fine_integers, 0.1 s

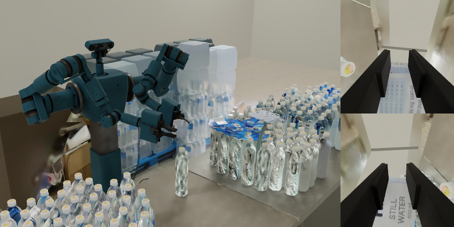R 646 -10 335, 90 42 -12, -12 -3 -99, 22. L 622 83 342, 98 6 -19, 19 5 98, 22. Base. Camera 1813 -992 984, -72 60 -34, 64 77 0
64593,-978,33508,-14807,9601,-8223,2247,62153,8307,34151,12802,14239,11280,2235,0,0,0

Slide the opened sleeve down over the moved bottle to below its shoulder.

64849,-871,33488,-14551,9664,-8412,2174,62356,8423,33998,12783,13874,11335,2224,15,14,2
